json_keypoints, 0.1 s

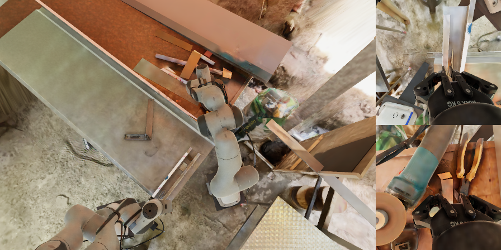R 579 -450 -13, -37 -11 -92, -51 86 10, 43. L -16 60 74, 0 0 -100, 81 58 0, 17. Camera 51 -142 1450, 26 -7 -96, -27 -96 0
{"right": {"points": [623.8, -437.2, 97.5, 595.3, -477.0, -16.5, 563.6, -423.4, -10.1]}, "left": {"points": [-15.4, 60.0, 194.1, -0.7, 70.7, 74.0, -30.8, 49.1, 74.1]}}

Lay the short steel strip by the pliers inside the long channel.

{"right": {"points": [625.5, -436.6, 94.6, 596.4, -474.3, -19.3, 566.9, -424.5, -13.4]}, "left": {"points": [-15.4, 60.1, 194.1, -0.7, 70.8, 74.1, -30.8, 49.2, 74.2]}}
